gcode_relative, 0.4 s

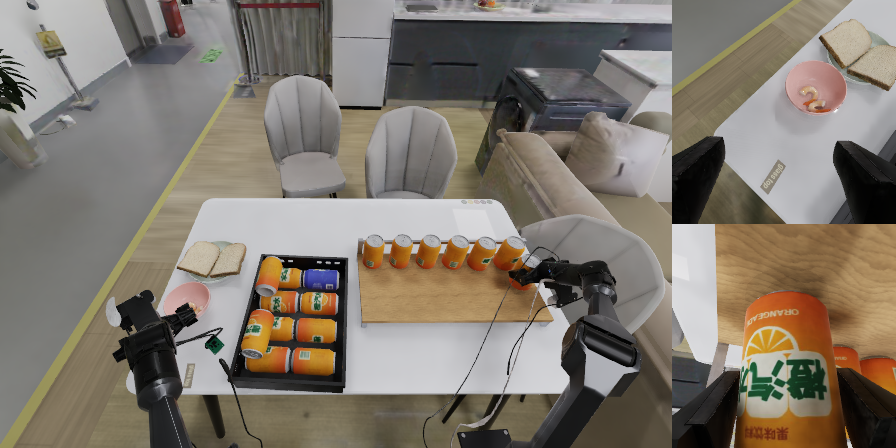R 500 -496 123, 65 19 -74, -36 93 -7, 65. L 241 464 229, 50 43 -75, 65 -76 -1, 83. Camera -82 75 895, 70 0 -71, 1 -100 1

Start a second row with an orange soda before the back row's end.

T1 G91 G1 X-0.4 Y0.4 Z0.9 A-0.1 B0.1 C-0.3 S24.3
